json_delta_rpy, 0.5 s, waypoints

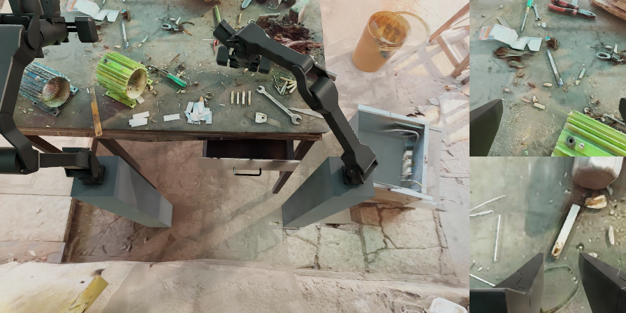R 403 -74 52, 40 -8 -91, -21 -98 -1, 24. L 355 423 283, 77 -2 -64, -1 -100 2, 86. Camera -263 -21 920, 34 -1 -94, 0 -100 1

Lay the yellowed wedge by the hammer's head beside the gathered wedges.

{"right": {"position": {"x": 11.9, "y": -4.0, "z": -22.2}, "rotation": {"roll": -0.5, "pitch": -1.9, "yaw": -3.5}, "grip": 0.30}, "left": {"position": {"x": 0.0, "y": 0.0, "z": 0.2}, "rotation": {"roll": 0.0, "pitch": 0.0, "yaw": 0.1}}}
